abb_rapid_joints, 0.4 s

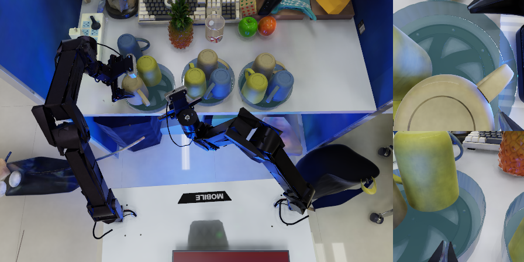R joints 53 132 63 57 28 6, 406 94 55, 89 40 -21, 41 -91 -1, 0. L joints 3 125 107 -71 35 89, 435 232 101, 4 -59 -81, -100 -8 1, 87. Camera -35 27 925, 32 -2 -95, -7 -100 0
T_ROB_R: MoveAbsJ [53.3,131.6,63.3,57.4,27.6,5.5], vmax, fine, tool0;
T_ROB_R: g_MoveTo 0.0;
T_ROB_L: MoveAbsJ [3.0,124.6,107.2,-70.9,35.0,88.9], vmax, fine, tool0;
T_ROB_L: g_MoveTo 86.8;

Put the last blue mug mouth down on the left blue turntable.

T_ROB_R: MoveAbsJ [53.4,131.8,63.1,56.0,27.2,5.2], vmax, fine, tool0;
T_ROB_L: MoveAbsJ [3.5,124.5,108.7,-72.8,35.9,89.5], vmax, fine, tool0;
T_ROB_L: g_MoveTo 87.8;
